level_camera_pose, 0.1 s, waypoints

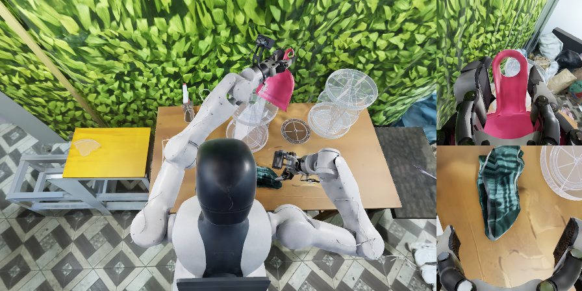R 255 1031 421, -59 76 27, 24 -15 96, 120. L 263 694 736, 82 -3 57, 52 -35 -78, 41. Camera 1208, -1 89 46, 100 1 0
R564758355441576527524485596120 L566674434582497557552465422041

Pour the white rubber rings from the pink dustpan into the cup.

R564758355441576527524484596120 L566674434583497556552466421000
